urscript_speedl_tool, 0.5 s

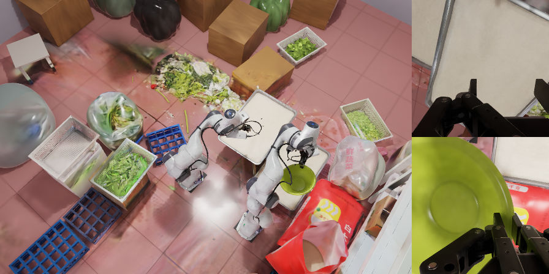R 614 1930 808, 4 95 -32, 53 25 81, 14. L 275 2044 1113, 34 92 17, -92 30 25, 70. Camera 2611, 1 89 46, 100 -1 0

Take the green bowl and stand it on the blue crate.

speedl(in_tool([0.199, 0.200, 0.038, -0.09, 0.43, 0.50]), a=5) # right
rq_move(255) # right
speedl(in_tool([0.092, -0.125, 0.012, 0.15, 0.13, -0.25]), a=5) # left
rq_move(77) # left
